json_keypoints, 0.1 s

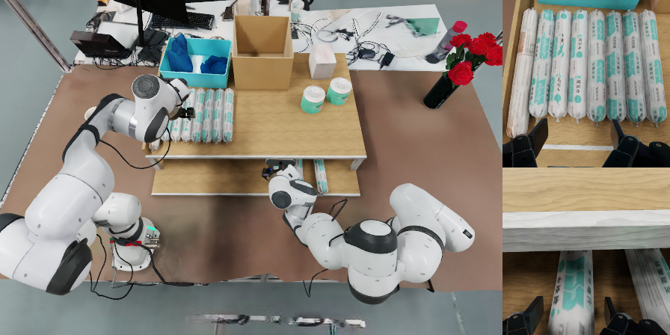R 321 -74 42, 72 -2 -70, -3 -100 0, 70. L 369 319 357, 40 1 -91, 2 -100 -1, 71. Camera -279 26 1223, 45 2 -89, 2 -100 -1
{"right": {"points": [235.3, -71.5, 125.4, 322.7, -29.6, 41.6, 319.6, -119.1, 41.5]}, "left": {"points": [320.2, 317.5, 467.0, 369.8, 273.9, 357.0, 367.7, 364.7, 357.6]}}

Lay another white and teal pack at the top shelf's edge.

{"right": {"points": [241.0, -71.2, 122.9, 328.7, -28.8, 39.7, 325.9, -118.8, 39.6]}, "left": {"points": [320.3, 317.5, 467.0, 369.8, 274.3, 357.0, 367.7, 364.3, 357.5]}}
